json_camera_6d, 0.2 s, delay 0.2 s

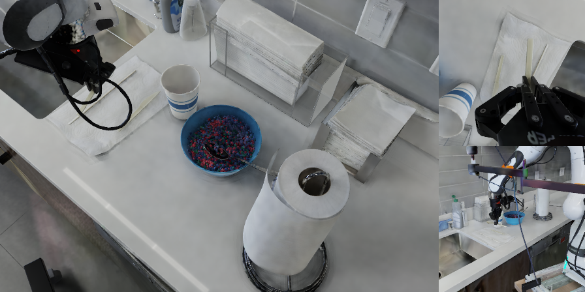R -275 -131 918, 0 52 86, -93 -32 19, 11. Camera 825, 1 -52 -85
{"arm": {"position": [-0.275, -0.131, 0.918], "rotation": [-0.374, 0.793, -0.481, -0.928, -0.320, 0.192], "gripper": 0.011}}

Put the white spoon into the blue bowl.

{"arm": {"position": [-0.268, -0.144, 0.890], "rotation": [-0.279, 0.805, -0.524, -0.960, -0.240, 0.143], "gripper": 0.000}}
